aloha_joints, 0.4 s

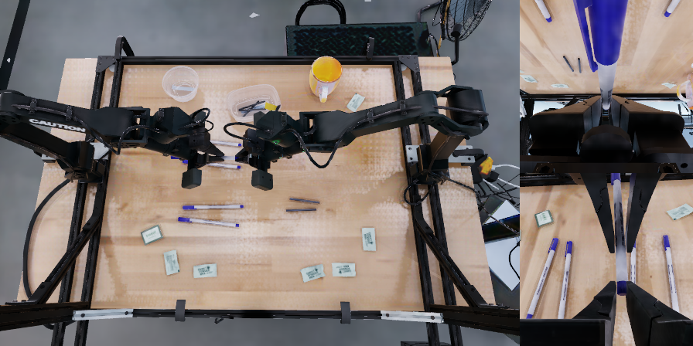R joints 1 102 69 -5 0 2, -3 39 149, 1 78 -63, 100 -2 -1, 7. L joints 1 75 45 -12 1 1, -2 89 151, 0 -75 -66, 100 -1 0, 8. Camera -309 -17 972, 31 1 -95, 1 -100 -1
[0.023, 1.303, 0.780, -0.209, 0.012, 0.014, 0.10, 0.022, 1.781, 1.197, -0.094, 0.007, 0.027, 0.08]

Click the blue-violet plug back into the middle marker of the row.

[0.025, 1.301, 0.776, -0.193, 0.016, 0.019, 0.00, 0.024, 1.761, 1.164, -0.065, 0.012, 0.029, 0.00]
